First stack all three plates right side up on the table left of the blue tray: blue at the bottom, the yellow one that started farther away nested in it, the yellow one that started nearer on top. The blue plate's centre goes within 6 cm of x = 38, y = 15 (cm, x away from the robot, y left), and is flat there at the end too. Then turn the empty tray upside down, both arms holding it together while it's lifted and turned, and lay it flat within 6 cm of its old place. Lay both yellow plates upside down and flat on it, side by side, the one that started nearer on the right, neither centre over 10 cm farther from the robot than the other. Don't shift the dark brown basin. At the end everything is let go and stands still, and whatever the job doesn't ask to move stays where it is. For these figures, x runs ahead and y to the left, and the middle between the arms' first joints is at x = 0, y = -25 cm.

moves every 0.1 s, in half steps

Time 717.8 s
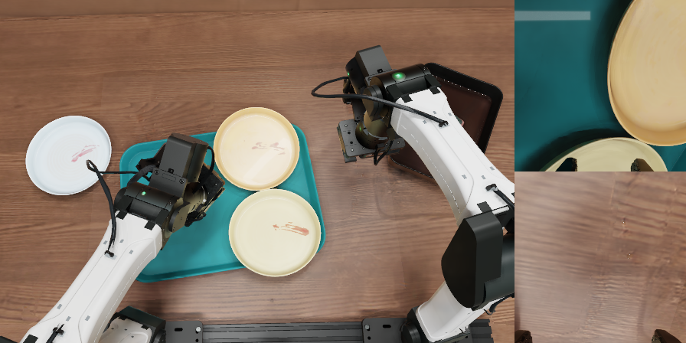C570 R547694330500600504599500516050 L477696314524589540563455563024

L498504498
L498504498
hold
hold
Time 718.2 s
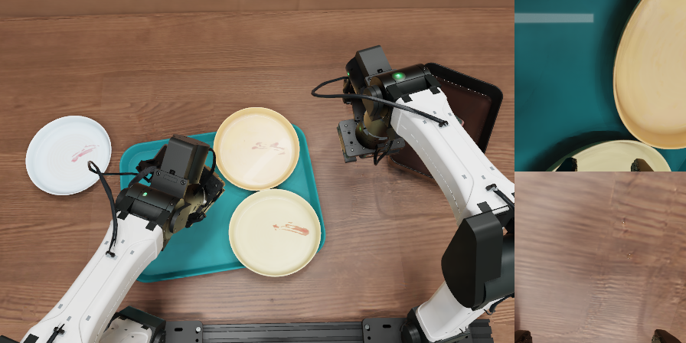C570 R547694330500600504599500516050 L476697314523589539564456563024

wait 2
L506512508
L509524517502502498500
L517550525500502496500
L521568527
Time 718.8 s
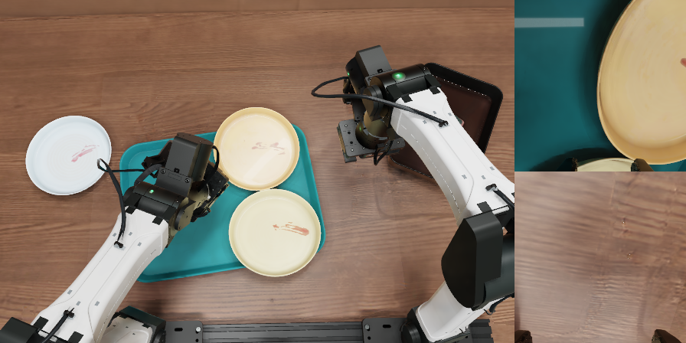C570 R547694330500600504599500516050 L479701318524587543563452561024

L519564521496502496500
L517560515496502496500
L517550515
L517546511494502498500
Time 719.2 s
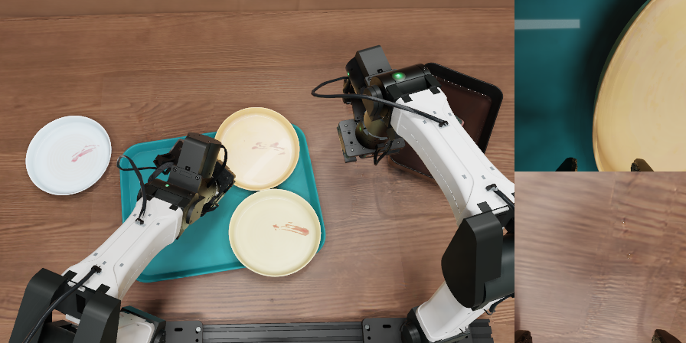C570 R547694330500600504599500516050 L481711323525587544563451561024

L516540507494502498500
L514532507
L510524505
L508520500
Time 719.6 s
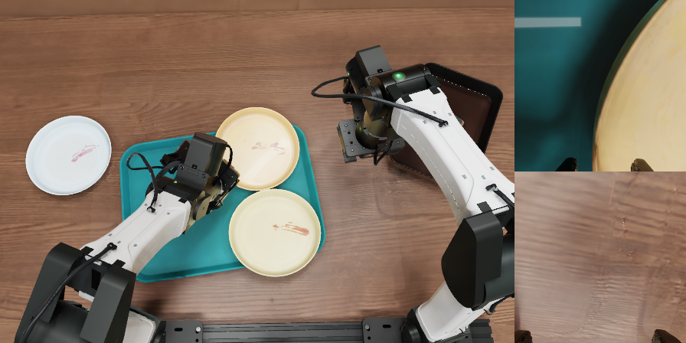C570 R547694330500600504599500516050 L482715325525587543563452561024

L508518500
L508520502
L508522502
L508522502
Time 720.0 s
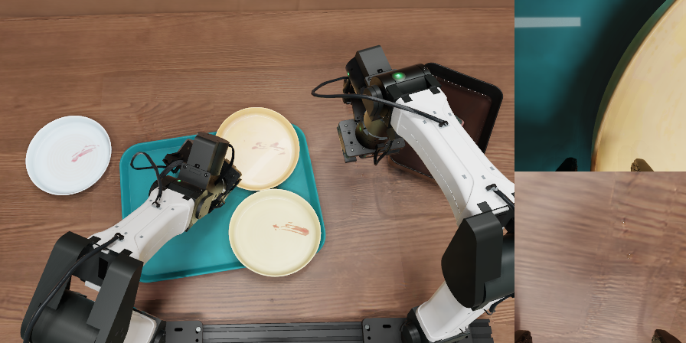C570 R547694330500600504599500516050 L483718326525587543562451561024

L506516500
L504510498
L504506498
L504504498
L504506496
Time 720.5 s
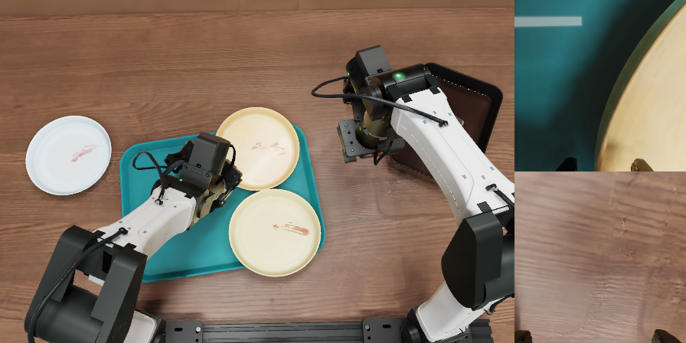C570 R547694330500600504599500516050 L483719326525587542563452561024

L504504496
L504502498
hold
hold
